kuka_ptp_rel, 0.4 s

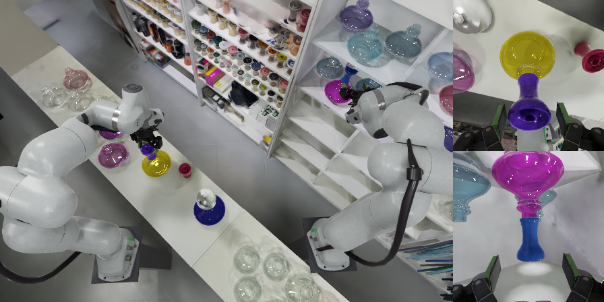R joints 31 -2 -47 -134 152 157 22, 616 -628 291, 93 -5 -38, 5 100 0, 88. L joints -12 -6 -10 -136 -2 116 2, 384 315 202, -23 8 -97, -38 -93 1, 74. Camera -149 -26 1308, 41 -1 -91, -4 -100 -1

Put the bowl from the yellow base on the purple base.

L: PTP_REL {A1 0.05, A2 0.13, A3 0.03, A4 0.09, A5 -0.03, A6 -0.02, A7 0.11}
L: GRIP(34.5)
